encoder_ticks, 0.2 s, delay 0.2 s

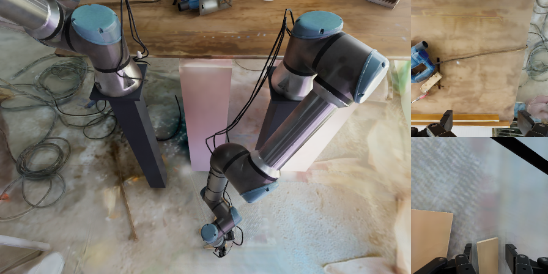R joints 217 49 33 -160 -82 28, -353 -100 -828, 3 -25 -97, -99 -14 1, 49. L joints 72 -126 112 -102 -82 -16, 375 350 406, 45 0 -89, 0 100 0, 88. Camera -616 -16 607, 55 2 -84, 3 -100 0
4518,2608,2427,229,1111,2369,49,2869,619,3322,884,1118,1869,88

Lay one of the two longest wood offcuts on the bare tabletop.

4519,2562,2509,193,1110,2370,49,2869,619,3322,884,1118,1869,88
